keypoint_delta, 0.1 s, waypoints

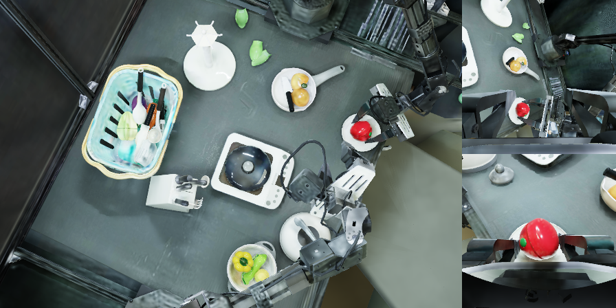R 321 1250 329, -67 67 -33, -44 1 90, 51. L 200 1001 210, -5 53 85, 49 -73 48, 62. Camera 1280, -1 98 21, 100 1 0

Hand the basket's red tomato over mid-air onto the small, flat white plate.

R500500501484499532516499467 L500501500502495502497502499
